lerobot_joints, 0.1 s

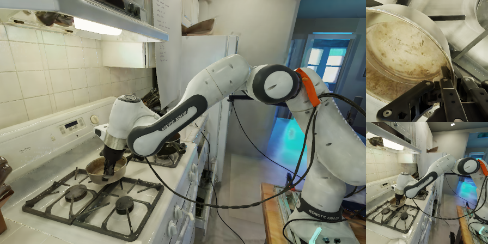R joints 6 37 8 -90 -13 147 -16, 769 173 75, 35 4 -94, -59 78 -19, 4. Camera 322 636 520, 28 -90 -33, -95 -31 4
{"j1.pos": 6.1, "j2.pos": 36.9, "j3.pos": 8.2, "j4.pos": -89.9, "j5.pos": -13.5, "j6.pos": 147.1, "j7.pos": -16.2, "grip.pos": 5}

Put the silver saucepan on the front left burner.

{"j1.pos": 10.1, "j2.pos": 29.1, "j3.pos": 5.1, "j4.pos": -101.2, "j5.pos": -16.9, "j6.pos": 152.2, "j7.pos": -8.1, "grip.pos": 0}
